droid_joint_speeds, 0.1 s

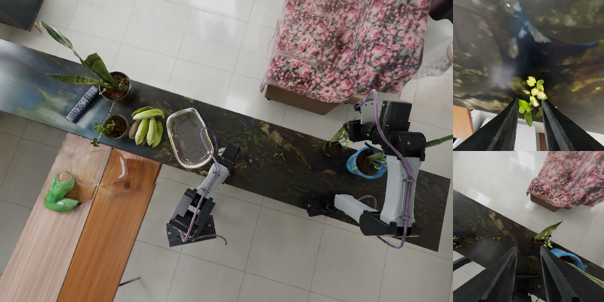R joints -13 76 90 -79 -7 -11, 277 -353 304, 44 3 -90, -1 -100 -4, 34. L joints -40 106 56 -41 0 -28, 224 121 13, -1 0 -100, -20 -98 0, 33. Camera 145 124 1134, 15 -3 -99, -19 -98 0

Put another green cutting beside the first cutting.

[0.00, 0.00, 0.00, 0.00, 0.00, 0.00, 0.62, -0.06, -0.05, 0.22, -0.24, 0.00, -0.06, 0.66]
